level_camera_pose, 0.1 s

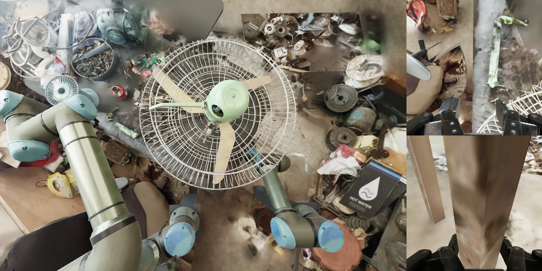R 397 1610 254, 3 57 82, 100 -2 -2, 57. L -439 777 83, 27 95 -15, 50 0 87, 51. Camera 1006, 1 99 10, 100 -1 0
R599903313503557582600498498057 L390694271527595485550500587051

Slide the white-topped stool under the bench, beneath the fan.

R598902314503556583600498499017 L390694271527595485550500587052
